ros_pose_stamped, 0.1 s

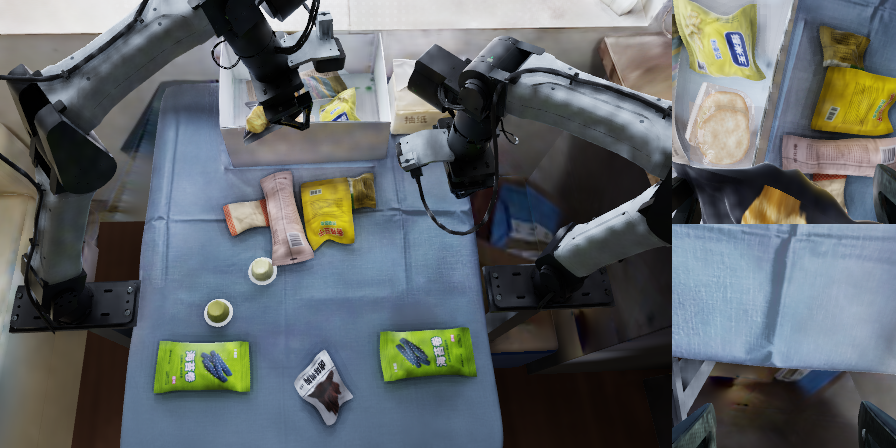R 157 -236 122, -2 -2 -100, 99 12 -2, 70. L 252 15 200, 0 -31 -95, -96 -26 8, 85. Camera -225 -27 860, 38 -2 -92, -4 -100 0
right_pose: {position: {x: 0.1571, y: -0.2358, z: 0.1225}, orientation: {x: -0.665, y: -0.747, z: 0.015, w: 0.000}}
right_gripper: {position: 0.0703}
left_pose: {position: {x: 0.2521, y: 0.0151, z: 0.2005}, orientation: {x: 0.787, y: -0.596, z: 0.095, w: 0.124}}
left_gripper: {position: 0.0849}

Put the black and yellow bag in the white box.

right_pose: {position: {x: 0.1313, y: -0.1576, z: 0.1266}, orientation: {x: -0.640, y: -0.767, z: -0.007, w: 0.030}}
right_gripper: {position: 0.0645}
left_pose: {position: {x: 0.3325, y: 0.0252, z: 0.1804}, orientation: {x: 0.781, y: -0.599, z: 0.130, w: 0.117}}
left_gripper: {position: 0.0825}
